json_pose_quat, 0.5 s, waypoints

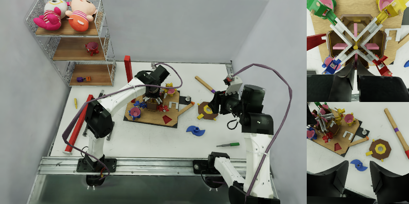R 230 -267 299, 77 30 -56, 32 -95 -7, 48. L 348 17 164, 50 -9 -86, -16 -99 1, 5. Camera -160 31 953, 51 -2 -86, 1 -100 3
{"right": {"position": [0.230, -0.267, 0.299], "rotation": [0.107, -0.875, -0.125, -0.456], "gripper": 0.048}, "left": {"position": [0.348, 0.017, 0.164], "rotation": [0.024, 0.962, -0.076, 0.259], "gripper": 0.005}}

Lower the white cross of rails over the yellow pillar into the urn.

{"right": {"position": [0.229, -0.267, 0.299], "rotation": [0.106, -0.875, -0.124, -0.455]}, "left": {"position": [0.347, 0.017, 0.156], "rotation": [0.021, 0.962, -0.080, 0.259], "gripper": 0.000}}
